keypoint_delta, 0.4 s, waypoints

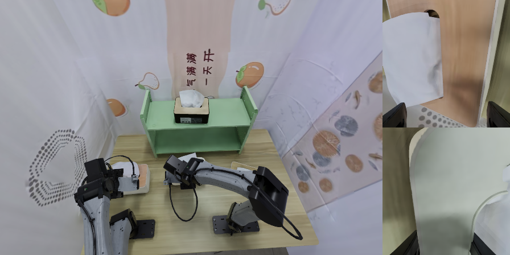R -27 742 315, -7 93 37, -6 -37 93, 40. L -325 695 275, -9 87 48, 7 49 -87, 68. Camera 834, -1 76 65, 100 1 0

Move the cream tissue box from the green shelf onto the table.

R495508505510492515514526442 L495528535532504432527544457
